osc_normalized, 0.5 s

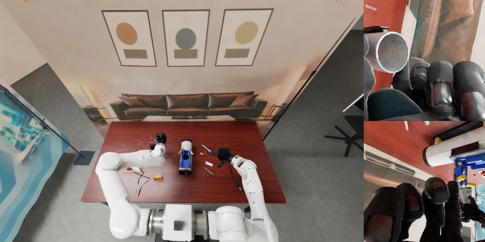R 412 -246 244, -15 41 -90, -94 -35 0, 73, tips -77 -109 163, -51 -199 171, -30 -151 102, -14 -149 95, -3 -130 70. L 586 213 238, 39 54 -75, 92 -27 28, 45, tips -35 128 204, -17 174 194, -1 133 118, 2 131 100, 14 126 83. Camera -71 -30 1282, 63 4 -77, 4 -100 -2

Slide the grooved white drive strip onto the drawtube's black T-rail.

[0.000, 0.000, 0.000, 0.000, 0.000, 0.000, -0.56, 0.000, 0.000, 0.000, 0.000, 0.000, 0.000, 0.000, 0.000, 0.000, 0.000, 0.000, 0.000, 0.000, 0.000, 0.000, -0.181, -0.198, 0.241, -0.047, -0.233, -0.487, 0.19, 0.000, 0.000, 0.000, 0.000, 0.000, 0.000, 0.000, 0.000, 0.000, 0.000, 0.000, 0.000, 0.000, 0.000, 0.000]
